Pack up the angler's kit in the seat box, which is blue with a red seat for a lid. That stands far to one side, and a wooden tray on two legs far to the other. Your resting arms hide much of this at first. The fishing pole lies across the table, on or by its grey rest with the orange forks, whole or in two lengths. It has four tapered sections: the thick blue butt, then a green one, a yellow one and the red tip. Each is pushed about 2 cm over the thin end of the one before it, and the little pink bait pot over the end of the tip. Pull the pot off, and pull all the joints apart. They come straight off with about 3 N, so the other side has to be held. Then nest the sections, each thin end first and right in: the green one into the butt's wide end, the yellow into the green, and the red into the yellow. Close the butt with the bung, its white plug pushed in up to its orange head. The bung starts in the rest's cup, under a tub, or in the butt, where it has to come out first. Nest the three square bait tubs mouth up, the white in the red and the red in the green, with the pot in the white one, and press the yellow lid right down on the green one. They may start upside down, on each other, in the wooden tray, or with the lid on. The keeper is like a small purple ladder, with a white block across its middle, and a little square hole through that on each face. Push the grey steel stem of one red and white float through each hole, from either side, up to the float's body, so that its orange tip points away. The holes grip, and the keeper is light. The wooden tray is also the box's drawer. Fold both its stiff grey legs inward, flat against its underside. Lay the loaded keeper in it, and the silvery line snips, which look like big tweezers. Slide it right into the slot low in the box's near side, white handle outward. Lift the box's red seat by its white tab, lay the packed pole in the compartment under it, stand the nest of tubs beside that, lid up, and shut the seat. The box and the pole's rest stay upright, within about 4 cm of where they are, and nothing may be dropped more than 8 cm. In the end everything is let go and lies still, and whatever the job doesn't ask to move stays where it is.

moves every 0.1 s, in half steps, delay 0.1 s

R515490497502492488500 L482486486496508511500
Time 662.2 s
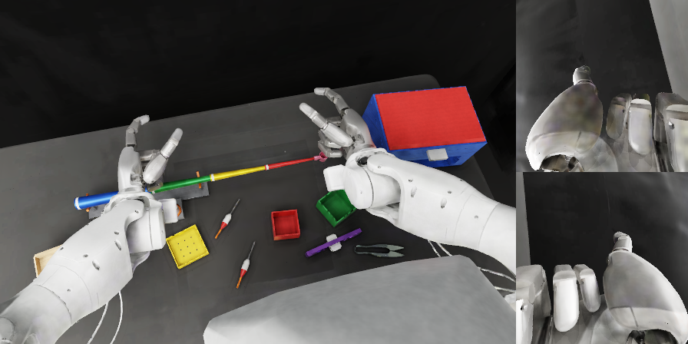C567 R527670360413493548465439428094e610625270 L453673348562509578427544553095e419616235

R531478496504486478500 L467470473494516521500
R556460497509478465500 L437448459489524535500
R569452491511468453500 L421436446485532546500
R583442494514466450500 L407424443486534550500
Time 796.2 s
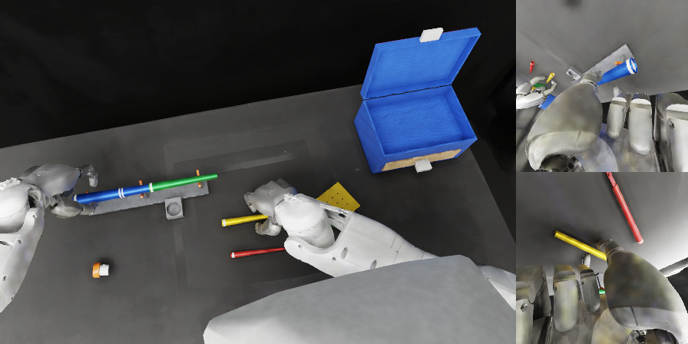C567 R501715315481598495522500403028e589647258 L410696323517598504480500598040e412612227

hold
R500478500
R500456500
R480442519502500509500
R459434533503500517500
R436436547505500525500
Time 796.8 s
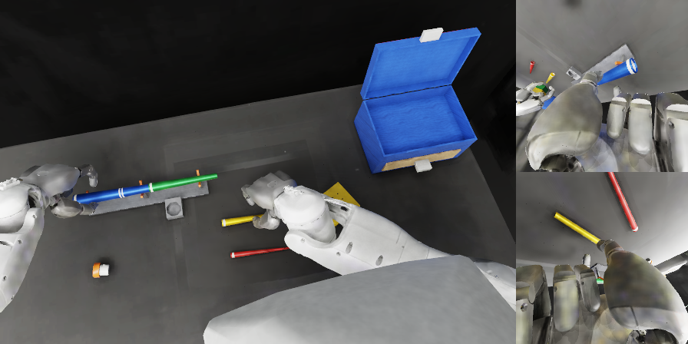C567 R497704319476597497522502403028e588646260 L410696323517598504480500598040e412612227

R421446558508498530500
R415464561510498531500
R415480561510498531500
R434490544506498524500
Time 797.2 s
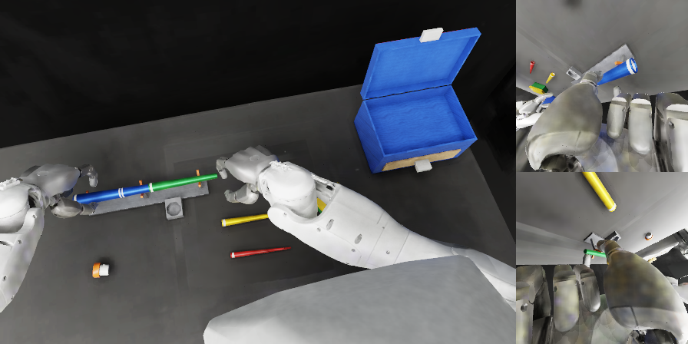C567 R480696332454589503521514403028e578644264 L410696323517598504480500598040e412612227

R453494530505498517500
R475498513502500509500
R491496502
hold
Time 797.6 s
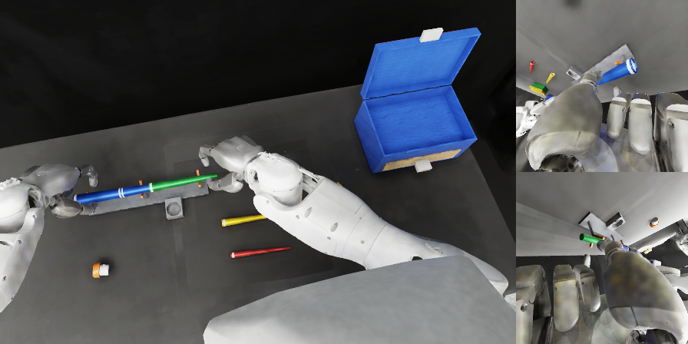C567 R474696336448585504520517404028e570643265 L410696323517598504480500598040e412613227

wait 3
R496520497500502502500 L499518504500504500500
R494540497499502504500 L496538509500506502500
R493536495 L503534507
R495526495 L506524503
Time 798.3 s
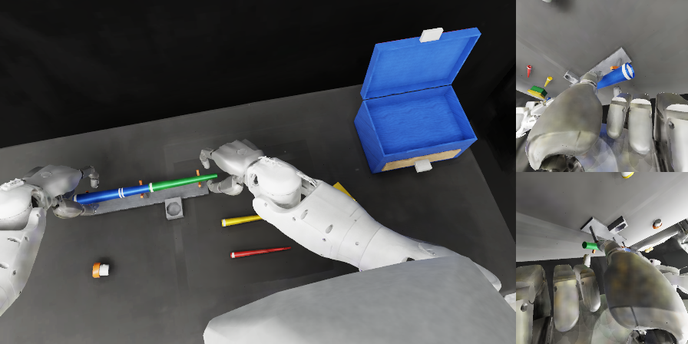C567 R473702336447585505519517403028e568644264 L409702324516599503482500598040e415615230

R496512497502500500471 L502512500500500500460
R498504498502500500471 L502504500500500498460
R500500498500500500492 L500500500500500500481
R500500500500500500492 L500500500500500500481
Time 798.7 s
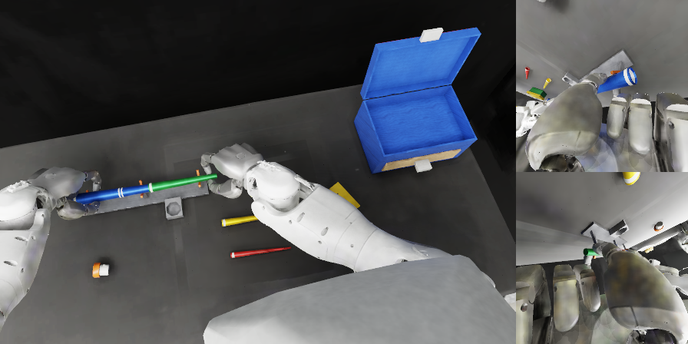C567 R473703336447584505519518403011e566644264 L409703324516599503482500598023e417617231

R500502500500500500492 L498500500500500500481
hold
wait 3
R500494500 L500494500
R500488500 L500488500
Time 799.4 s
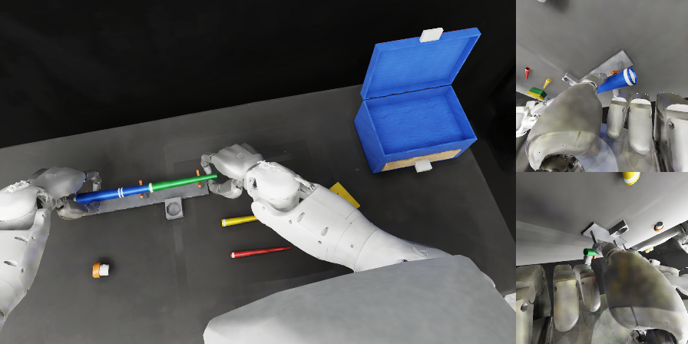C567 R473703335447584505519518403011e567644264 L409703324516599503482500598023e416616231

R500486500 L500484502
R500486500 L500484502
R512492502 L500492500
R522498504
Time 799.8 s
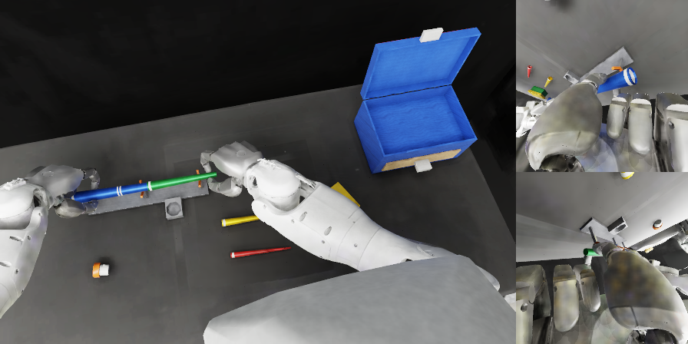C567 R473700335447584505519518404011e569644264 L410700324516599503482500598023e415615230

R529502506
R533502507 L496500499
R529500506
R526500505
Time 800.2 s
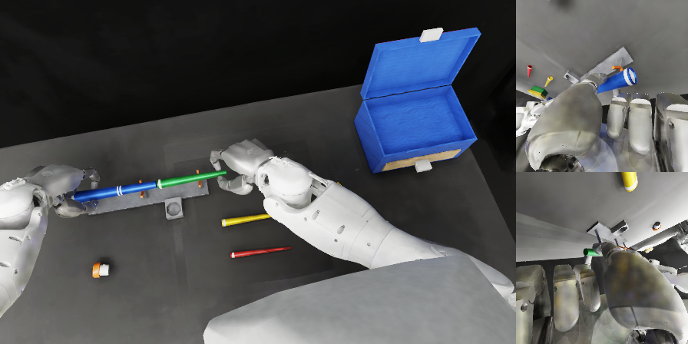C567 R479700337447585506519518403011e573644264 L409700324516599503482500598023e415615230

R514500501e517494507
Re507494507
R499496504
hold
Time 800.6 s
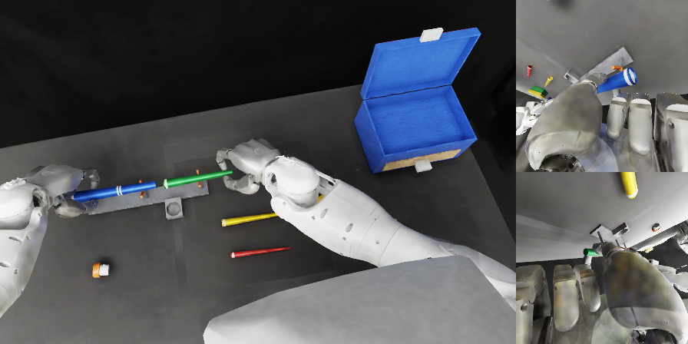C567 R482701337447585505519518403011e577644265 L409700324516599503482500598023e414614230

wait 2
R500486500 L500474500
R500472500 L500450500
R502472502 L496442497501496496490
R502474502 L497444493502494492490
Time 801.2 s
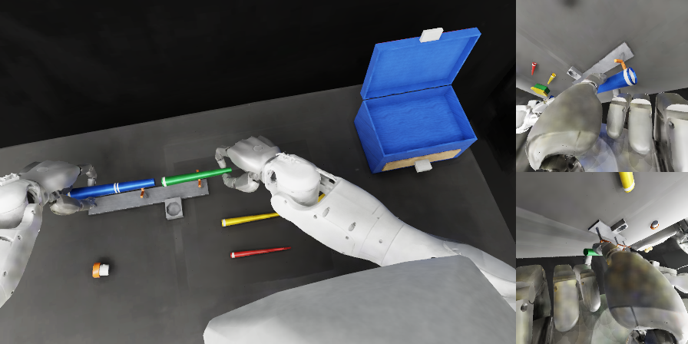C567 R482697337447584505519518403011e578643265 L410694323517599503482500598023e412612228

R502484500 L496470497501496494490
L496492499
R494502478496500501492
R488502455494498501492
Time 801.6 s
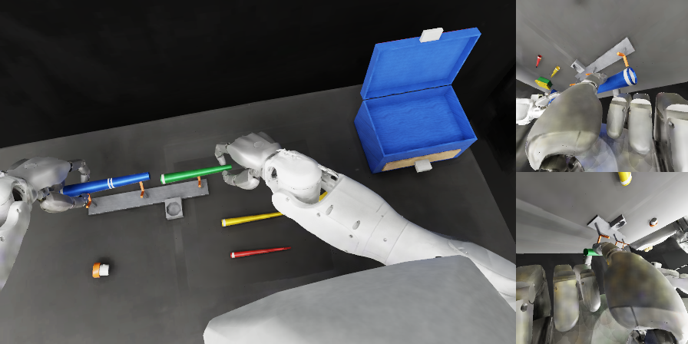C567 R482694336447584505519518403011e579643265 L409688323520598504480500598023e409609224

R481508421490496500492
R475512397485496501492
R476534393483496503492
R478552396485496501492
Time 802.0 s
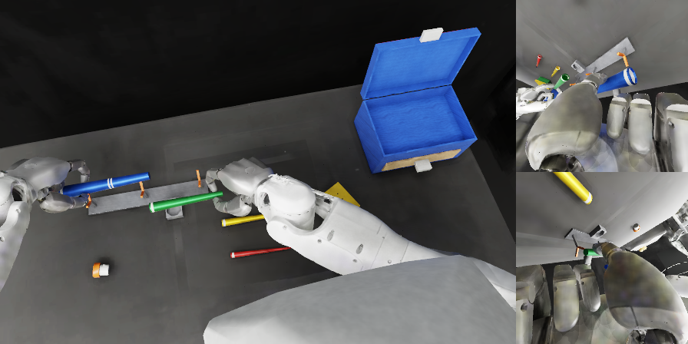C567 R477696319446584497521510403011e582647260 L409688323520598504480500598023e409609224

R476560406487496502492e497518475
R477560418489496502492e490514478
R489556451494498501492
R496554479
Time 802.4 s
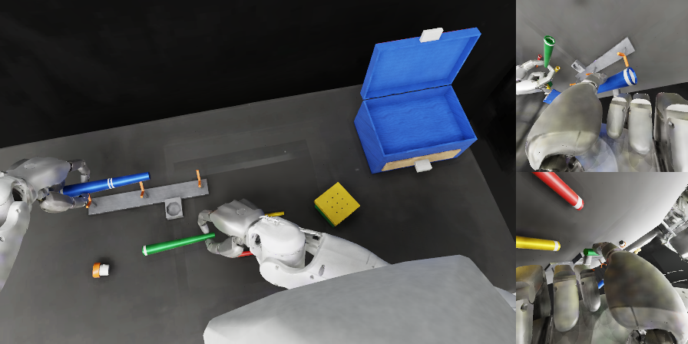C567 R473708301445583488524502403011e581651254 L409688323520598504480500598023e409609224

R497538493
R496524497
R498512500498500500524
R498502498498500500524
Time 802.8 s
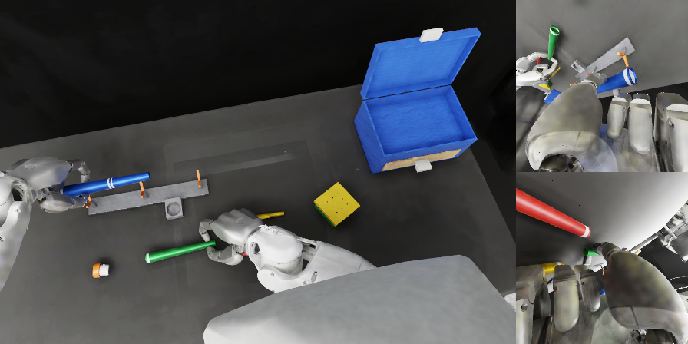C567 R472715299445583488524502403012e578652252 L409688323520598504480500598023e409609224

R500500498500500500516
hold
hold
hold
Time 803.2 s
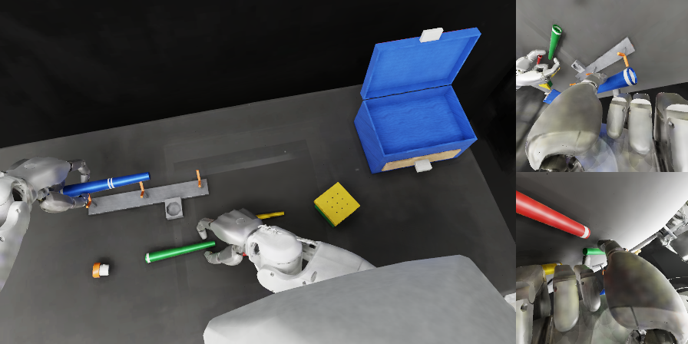C567 R472716299445582488524501403030e578652252 L409688323520598504480500598023e409609224

hold
hold
hold
hold
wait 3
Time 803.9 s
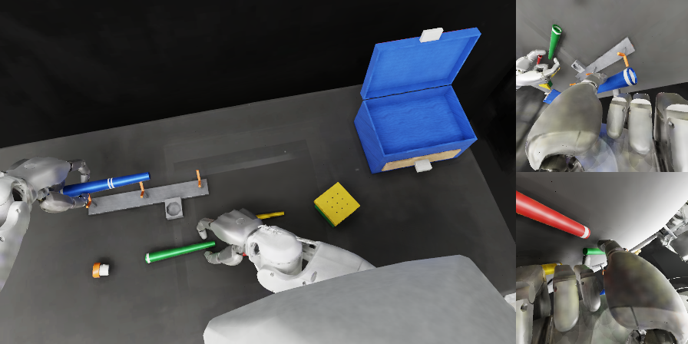C567 R472716299445582488524501403030e578652252 L409688323520598504480500598023e409609224

R500482500 L479500494
R500462500 L458500488
R519446516501500494500 L494506478498502502490
R537440530502500488500 L538512473
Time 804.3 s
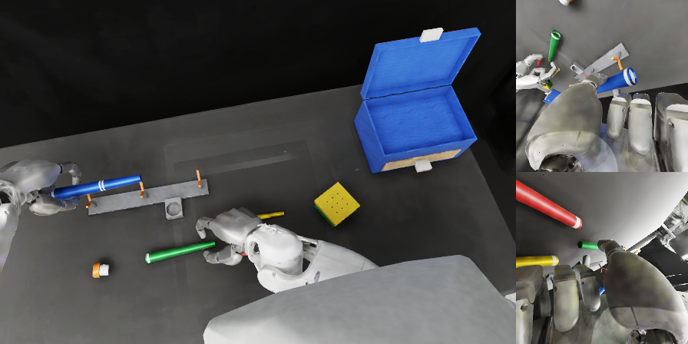C567 R474709299447584487524501403030e582651254 L406688320520598504481500598023e408609223

R561444545504502480506 L576514478497502504490
R575448553507502473506 L604512488
R580450561508502471507 L618512491
R580448561507500473505 L616514490
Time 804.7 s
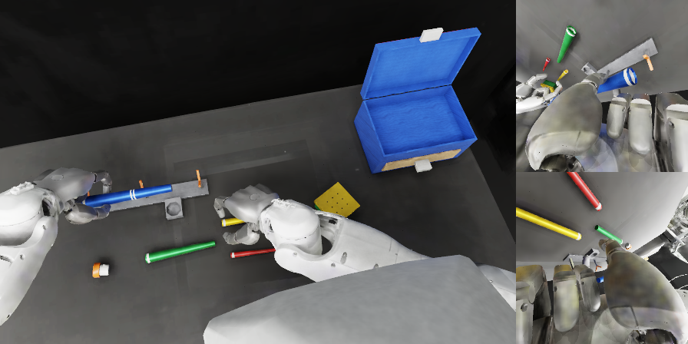C567 R486699308461591491524500403035e590647259 L424691317519598502481501598023e407609220

R575452555507500475506 L616514492
R571454553505502476500 L618512493500500502490
R552466539503502482500 L615512494e519514528
R533476527504500489500e506496501 L619512495e526518536
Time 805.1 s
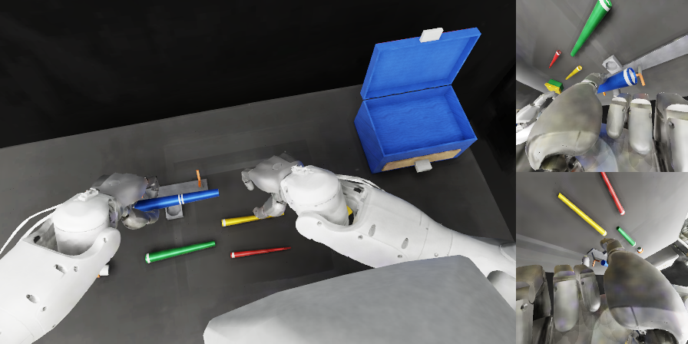C567 R502689319478597495523500403041e596640264 L449693315518598502481501598023e410613222

R516486513e498508491 L620506503502498502490
L621508505
L617506509500496500490
L616504511500494500490
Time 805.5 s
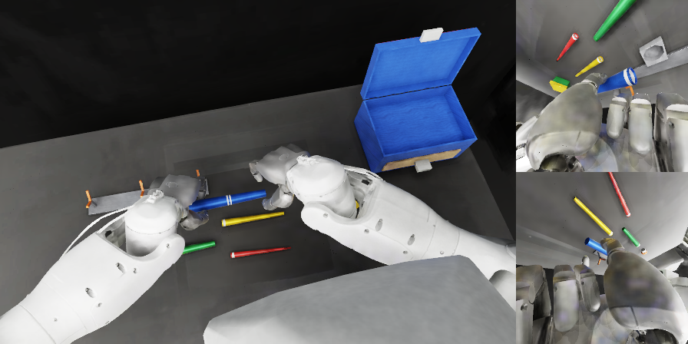C567 R505687322482598496523500403041e597641263 L474695316516599503479501598023e417618230

L586502511
Re489518486 L562502508502500500490
Re489518486 L526502503
R499504494 L508500500
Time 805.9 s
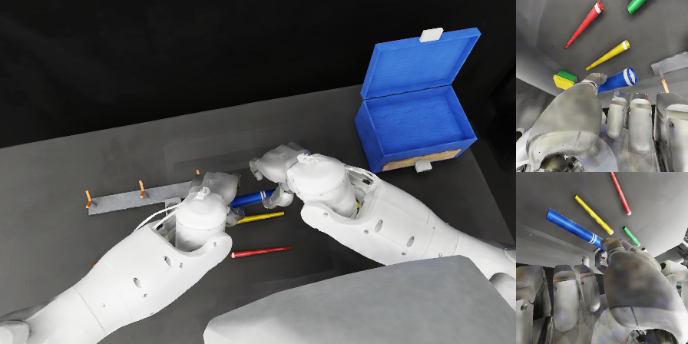C567 R505687321482598496524500403041e596642262 L490696318516599504477500597023e425623237

hold
hold
hold
hold
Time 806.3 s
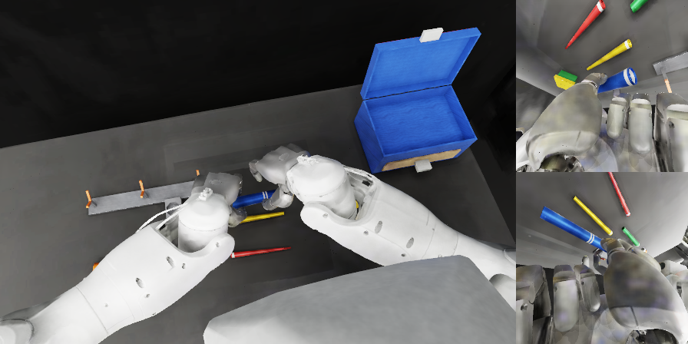C567 R505686322482598496523501403041e596642262 L490696318516599504477500597023e426623237

hold
hold
hold
R498516500
R496532499500502500500
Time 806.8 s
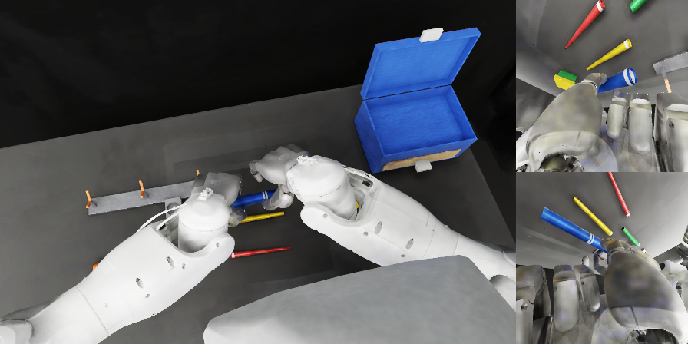C567 R505687322482598496523501403041e596643262 L490696318516599504477500597023e426623237

R494534497
R494532497
R496526499e487516485
R496520499e487516485
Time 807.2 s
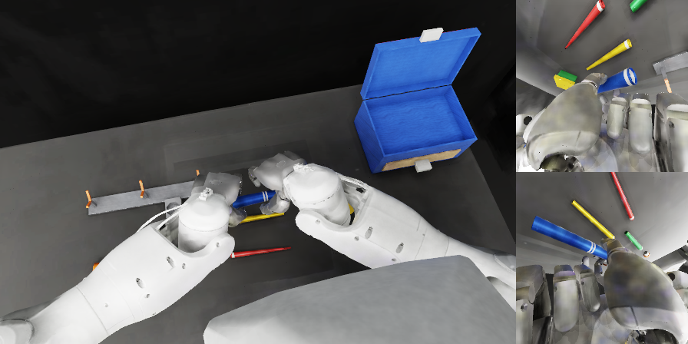C567 R504694321482598496523501403041e594644260 L490696318516599504477500597023e426623237

R497512495498500500460
R500502500500500500460
R502500500500500500483
R500500500500500500483
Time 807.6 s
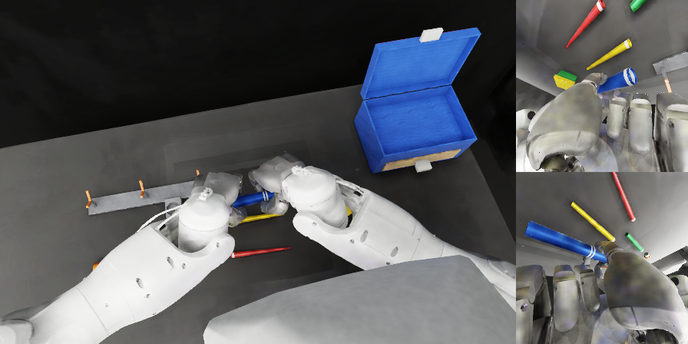C567 R503696321482598496523500403020e593646259 L490696318516599504477500597023e426623237

R500502500500500500483
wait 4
L500500500500500500524
L500500500500500500524
L500500500500500500517
hold
hold
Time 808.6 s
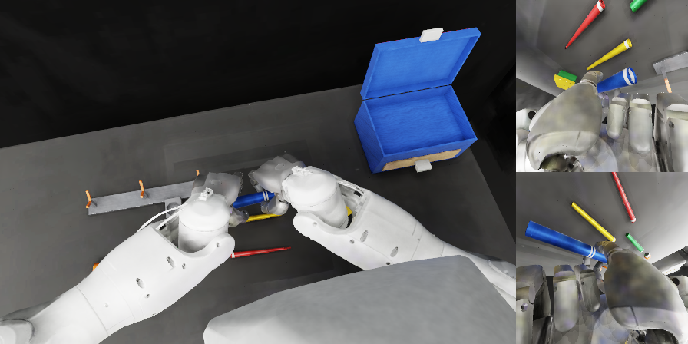C567 R504696321482598496523500403020e593646259 L490696318516599504477500597040e425623237

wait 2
L496478499
L492456498
L460452486
L433454468
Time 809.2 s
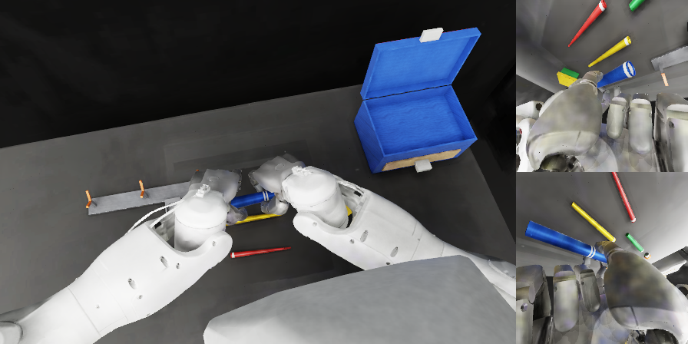C567 R504696321482598496523500403020e593646259 L489690317516599504477500597040e422621235

R520494502 L408468458
R538490503500502502490 L398480449
R570486506497504504490e554496476 L394506447
R591482504497504506490e571488471 L396528449500500498500
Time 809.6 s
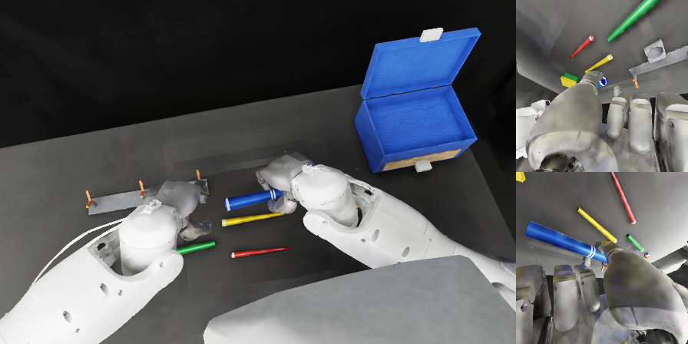C567 R511693322479598495521500402020e600644257 L467684306516599504477499597040e409612221

R599484503497504506490 L406552451
R598480507497504506490 L411568454
R577486505497504504490 L425574459
R553492502 L428574461
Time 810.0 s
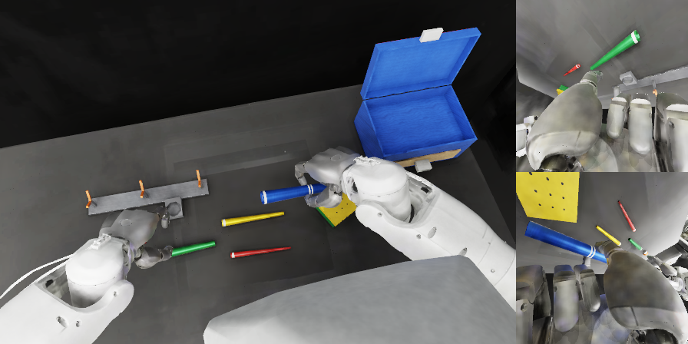C567 R529690323475597494519499402020e613641252 L451696297517598504478500597040e404609211

R524496501 L447556471
R506500501 L463538481
L483516491
L496504497
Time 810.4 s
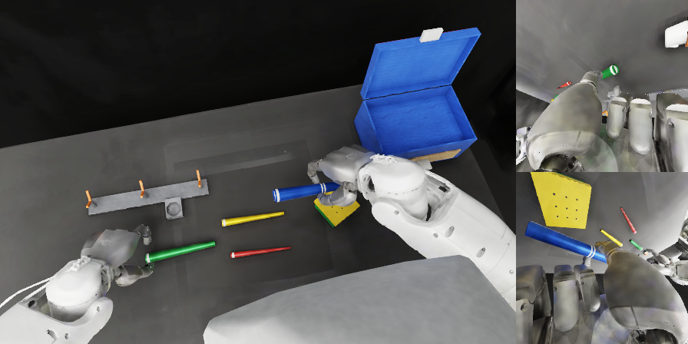C567 R534689323475597494518498402020e617639250 L440706292517598504478500597040e404610208

hold
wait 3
L502512500502498500500
L504526503
L504532501500496500500
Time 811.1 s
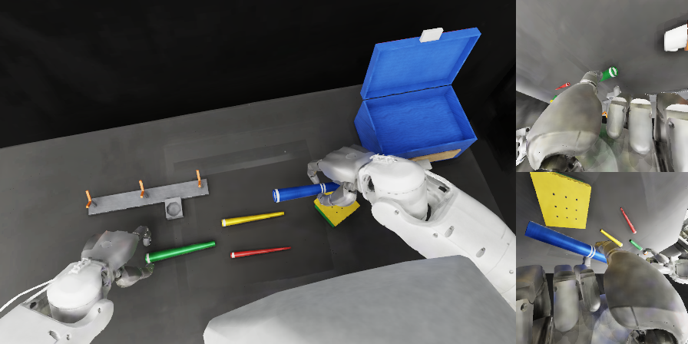C567 R533689323475597494518498402020e617639250 L440708292517598505477499597040e405611208

L504530501
L502524500
L502516500
L502508498500500500460
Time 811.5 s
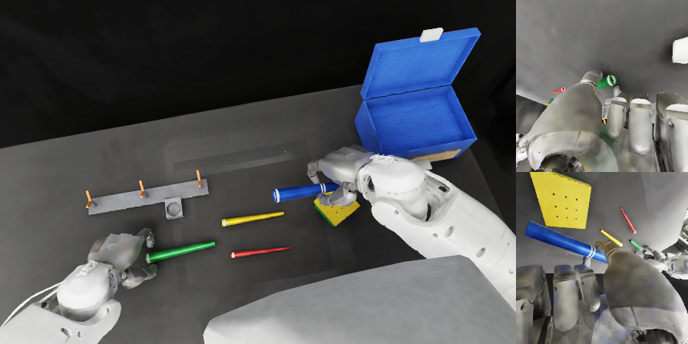C567 R533689323475597494518498402020e617639250 L441714292517598505475499597040e406614210

L502504498500500500460
L500502500500500500485
L500500500500500500485
L498500498500500500485
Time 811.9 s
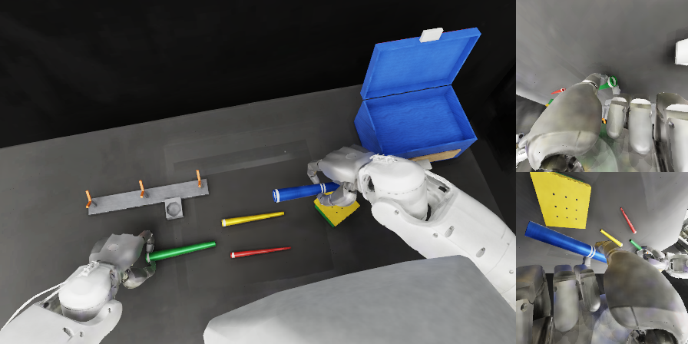C567 R533689323475597494518498402020e617639250 L441714292517598506475499597018e406614210

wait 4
R504494493492504509490 L500478500
R505490487486506520490 L502456500
R509486477477510532490 L521434516504510511490
R510482467470514541490 L544422525506520520490
R513488464465516544490 L561416534509526524490
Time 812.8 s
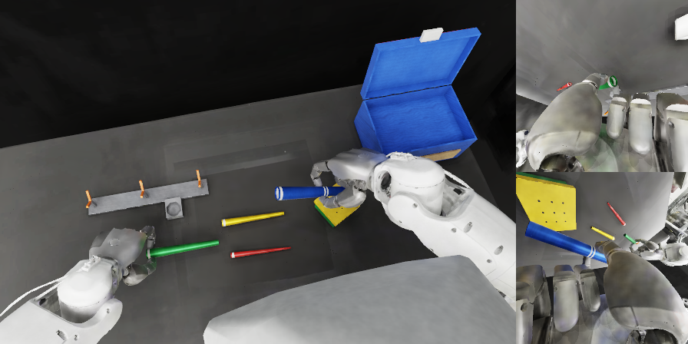C567 R535686318452586481513486402020e620638245 L446702294510599506484496599018e405610210

R514494462464516548490 L568416540513530529490
R514506462464518548490 L573412541512534531490
R514516462462518548490e517498465 L574412539510534531490
R513522464464516546490e512500472 L574414539511532529490
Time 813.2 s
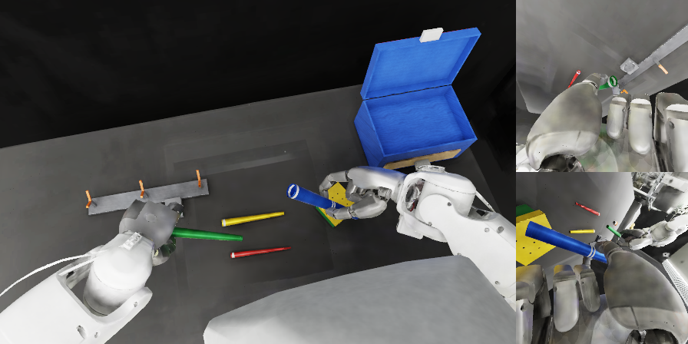C567 R537686310422555470510463408020e624639237 L461683302489598514510487599018e406607218

R515526466469514543490 L576414539513532529490
R509520473475510532490 L576412539513532529490
R506514481482508521490 L578412540510534531490
R502506492492504511490 L576414539510534531490
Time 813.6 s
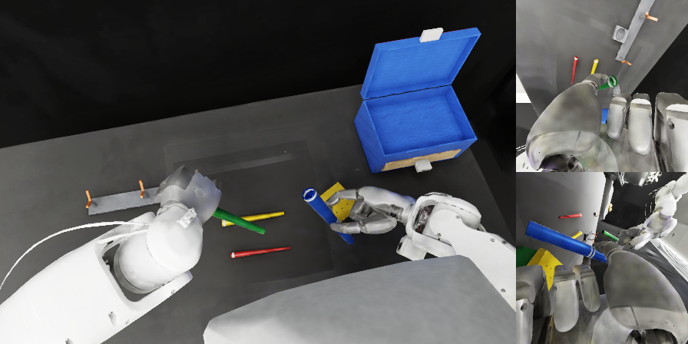C567 R539690305410530469513450414020e625640232 L475668309474593525534485593018e410604229

R499502496 L578412540513532529490
L572416537511530527490
L567422534509530526490e547416570
L552440526508522520490e542412555
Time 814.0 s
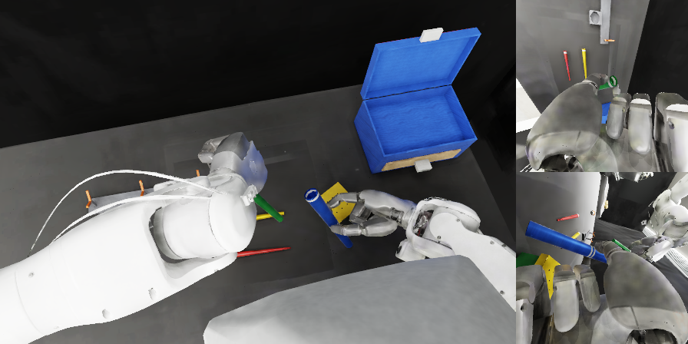C567 R539691304409527469514449415020e624641231 L491650317462584539558488581018e418596243

L540448522509518516490
L522476511503510507490
L507492504
hold
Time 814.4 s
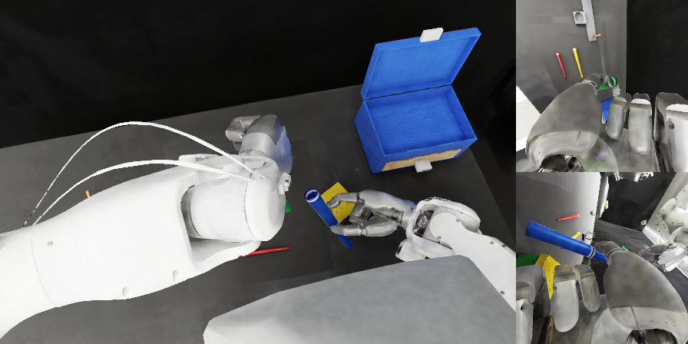C567 R539691304409527469514449415020e624641231 L497643320459579546567491574018e424585251

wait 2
L516496513502498500490
L531494527504498499490
L541494532504498499490
L542494535504496499490e549476532
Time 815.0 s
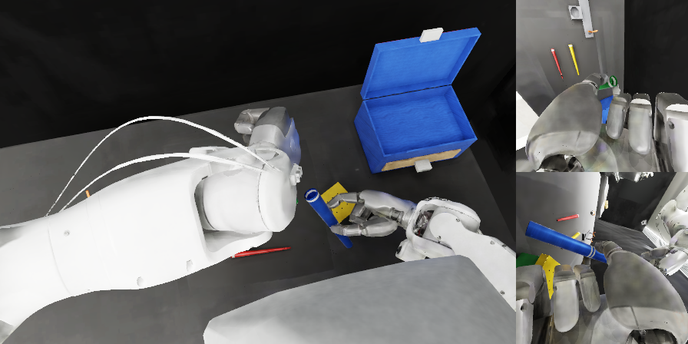C567 R539691304409527469514448415020e624641231 L501642324459578547566489575018e428585254

L533506517e538474524
L524510503
L518518493
L516522489
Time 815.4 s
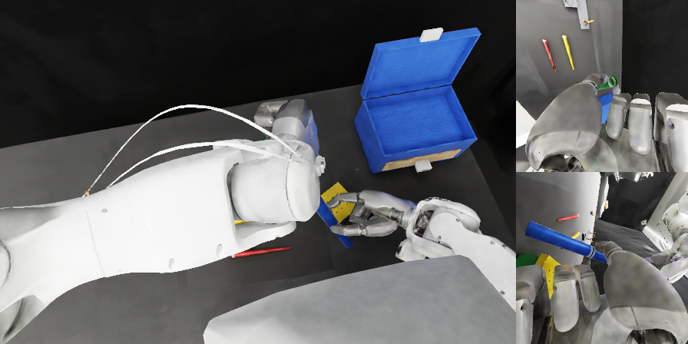C567 R539691304409527469514448415020e624641231 L508643327459577548564488575018e435583258

L517526487
L519530485
L526538481
L531546478e526522511
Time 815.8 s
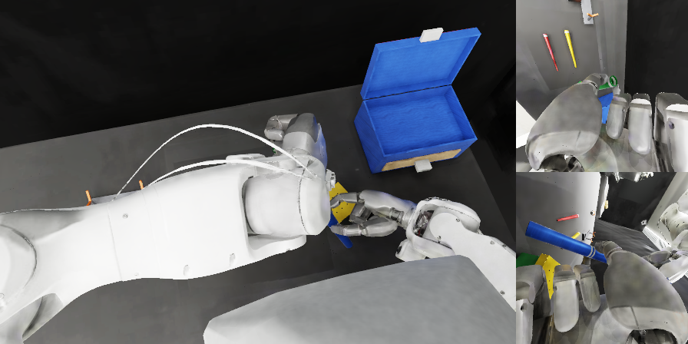C567 R539691304409527469514448415020e624641231 L512649324458577548564488576018e438587260

L536552474e528528512
L538550475
L538554473
L538554473
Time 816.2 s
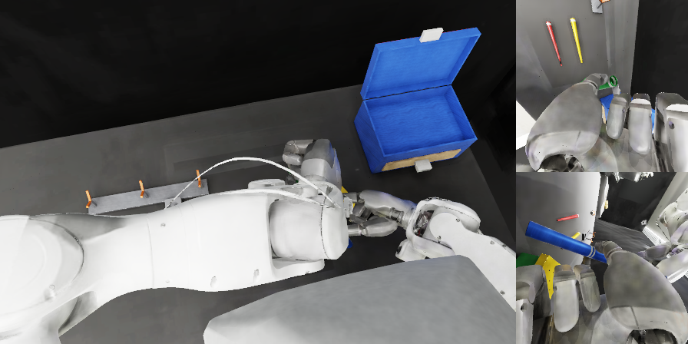C567 R539691304409527469514448415020e624641231 L519660319458577548564488576018e444594262

L533544478
L526538481
L514520489e509530496
L505504497e499518496
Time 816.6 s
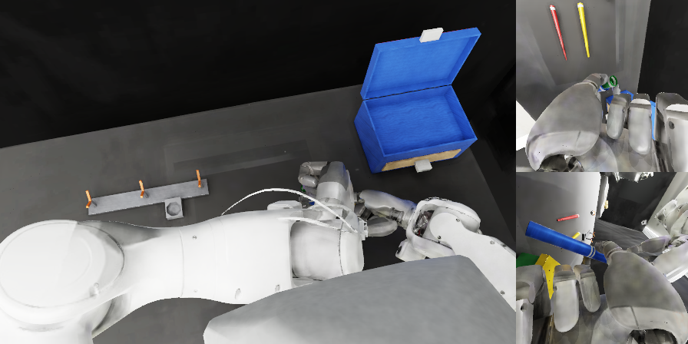C567 R539691304409527469513448415020e624641231 L525669315458577548564488576018e449601262

hold
hold
hold
L500502500500500500521
L500502500500500500521
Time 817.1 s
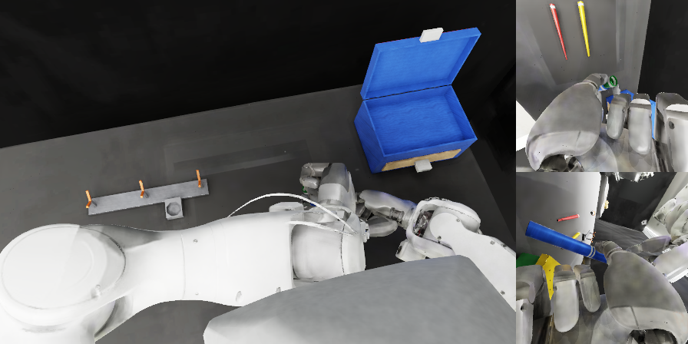C567 R539691304409527469513448415020e624641231 L526669315458577548564488576018e449603262

L500500500500500500515
R499498504
R499498504
hold
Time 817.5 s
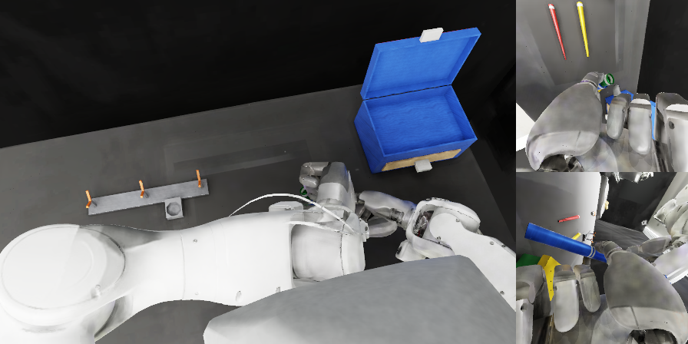C567 R539691304409527469514448416020e624641231 L525669315458577548564487576033e449603262

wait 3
L495492503
L488482508
L486478509
L486476511
R518498503503498494490 L490486508
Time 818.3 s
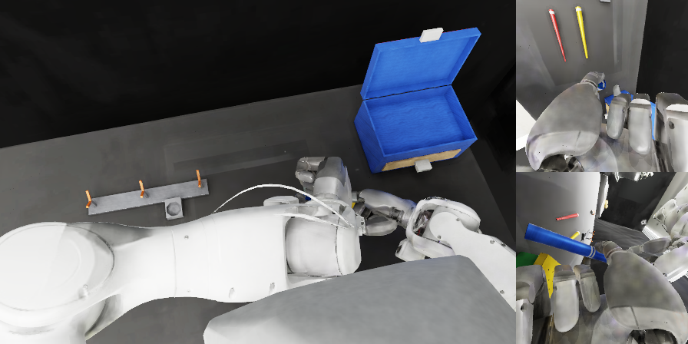C567 R539690305408526469513449415020e625640232 L523665316459577548565488575033e447601262

R535494509508496489490 L497494504
R559486520514496480490 L486514499496492491500
R579480526519494475490 L470532498493482482500
R584480527520492473490 L444556493490468469500e450572453
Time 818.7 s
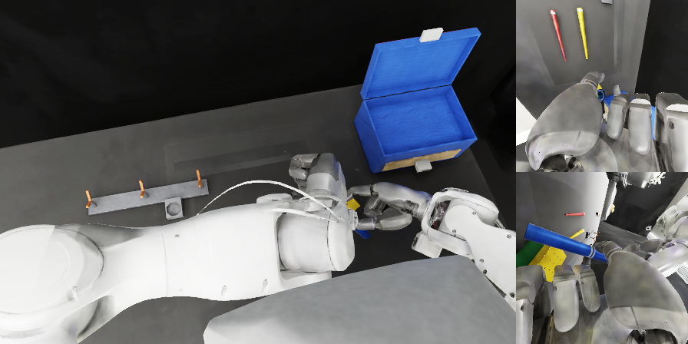C567 R551687309414541470510456411020e630634233 L520667316461581543559486580033e442605258

R582480526518494473490 L431572490485460460500e438586433
R563484521514496478490 L419586488482456458500
R542492512509496485490e520464510 L417588488480454455500
R521496506505498493490e511478508 L415588487480452455500
